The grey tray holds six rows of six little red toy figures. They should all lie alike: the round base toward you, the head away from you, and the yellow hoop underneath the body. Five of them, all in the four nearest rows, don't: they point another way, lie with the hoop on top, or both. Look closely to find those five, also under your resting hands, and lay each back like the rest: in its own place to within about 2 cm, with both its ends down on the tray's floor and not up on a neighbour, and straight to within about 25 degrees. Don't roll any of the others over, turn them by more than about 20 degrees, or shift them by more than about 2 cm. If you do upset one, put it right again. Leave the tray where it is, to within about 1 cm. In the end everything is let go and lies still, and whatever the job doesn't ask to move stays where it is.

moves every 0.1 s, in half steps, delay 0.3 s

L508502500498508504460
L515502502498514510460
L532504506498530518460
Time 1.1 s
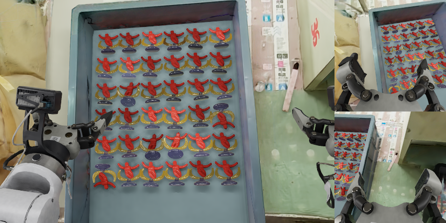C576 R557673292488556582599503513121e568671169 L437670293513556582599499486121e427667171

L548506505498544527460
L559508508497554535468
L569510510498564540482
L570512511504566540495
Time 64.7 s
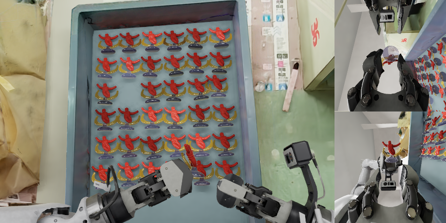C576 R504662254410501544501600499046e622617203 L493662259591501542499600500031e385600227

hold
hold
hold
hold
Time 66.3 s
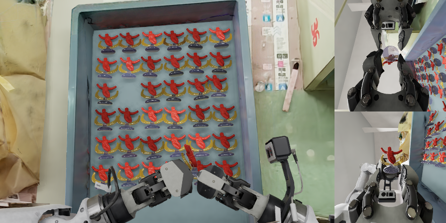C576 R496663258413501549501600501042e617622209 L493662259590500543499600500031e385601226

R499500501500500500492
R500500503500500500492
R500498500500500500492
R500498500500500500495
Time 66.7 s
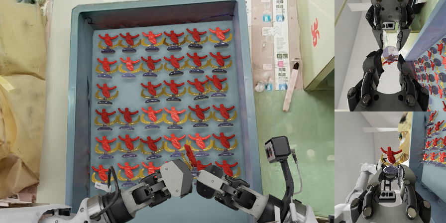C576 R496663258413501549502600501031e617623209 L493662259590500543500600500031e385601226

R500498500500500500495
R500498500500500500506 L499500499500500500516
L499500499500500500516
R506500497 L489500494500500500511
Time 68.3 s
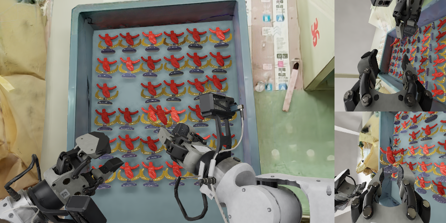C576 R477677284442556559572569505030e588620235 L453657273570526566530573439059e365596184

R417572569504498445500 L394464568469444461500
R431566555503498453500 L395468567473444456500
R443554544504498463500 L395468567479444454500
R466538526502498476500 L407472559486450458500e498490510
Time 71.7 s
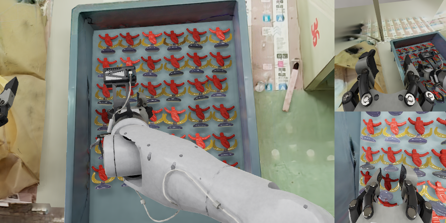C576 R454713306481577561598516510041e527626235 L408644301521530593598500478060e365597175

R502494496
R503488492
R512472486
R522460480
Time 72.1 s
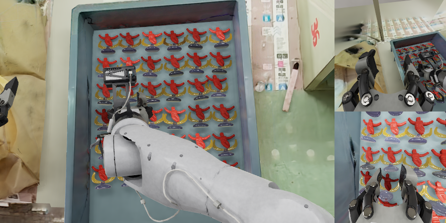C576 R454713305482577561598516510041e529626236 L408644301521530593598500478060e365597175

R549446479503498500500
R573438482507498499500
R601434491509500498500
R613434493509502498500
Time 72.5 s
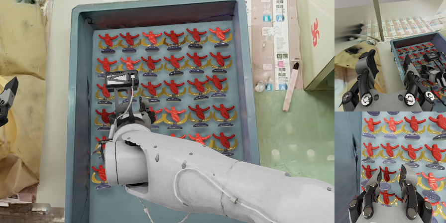C576 R459706301481577561598515511041e540622241 L408644301521530593598500478060e365597175

R625436496511502498539
R625440494511500498539
R630444494511500498526e618440489
R633446494511502498507
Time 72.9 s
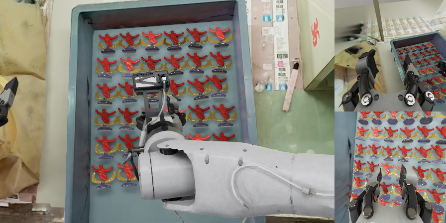C576 R480693298483573567599512512054e562615245 L408644301521530593598500478060e365597175

R636452494510502496500
R636458494513502496500
R639466491513502496500
R641470490510502496500e596438433
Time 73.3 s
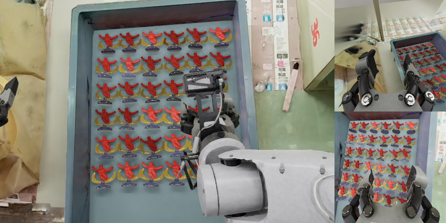C576 R505682296484568572599510513079e586605240 L408644301521530593598500478060e365597175

R643474490510502496500e589442423
R643474493512502495500
R629484490510504496500
R615486492509506498500
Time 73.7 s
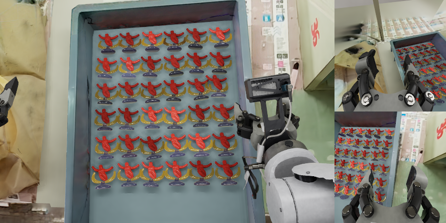C576 R532676294485561578599506515079e605595228 L408644301521530593598500478060e365597175

R581492493506504497500
R552494498
R523498498
R508498500
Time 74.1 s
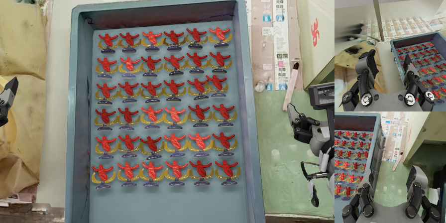C576 R554673292488556582599502513079e617590214 L408644301521530593598500478060e365597175

hold
hold
hold
hold
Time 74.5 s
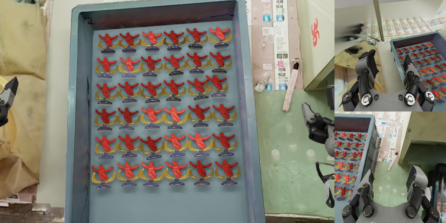C576 R557673292488556582599502513079e619589210 L408644301521530593598500478060e365597175

hold
hold
hold
hold
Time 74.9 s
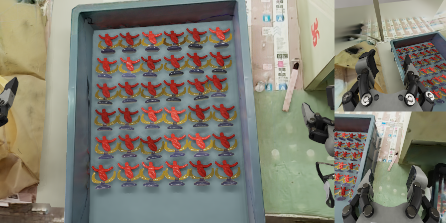C576 R557673292488556582599502513079e619589210 L408644301521530593598500478060e365597175

hold
hold
hold
hold
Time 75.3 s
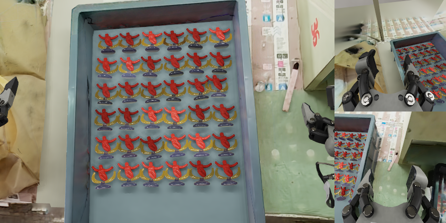C576 R557673292488556582599502513079e619589210 L408644301521530593598500478060e365597175

hold
hold
hold
hold
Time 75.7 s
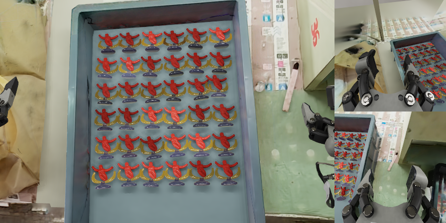C576 R557673292488556582599502513079e619589210 L408644301521530593598500478060e365597175

done
